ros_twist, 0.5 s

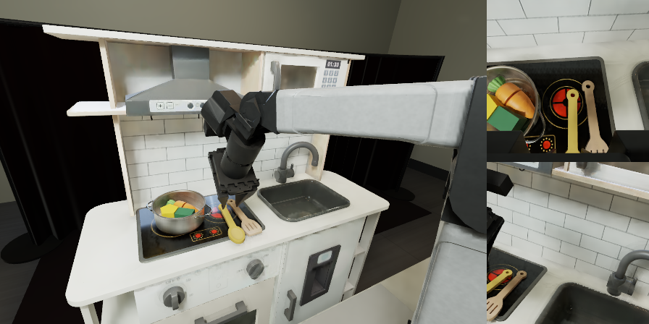R 374 136 74, 60 -4 -80, -6 -100 0, 30. Camera -28 305 354, 83 -40 -38, -42 -91 5

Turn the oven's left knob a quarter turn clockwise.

twist: {linear: {x: -0.178, y: 0.177, z: -0.079}, angular: {x: -0.04, y: -0.58, z: 0.11}}
gripper: {position: 0.040}
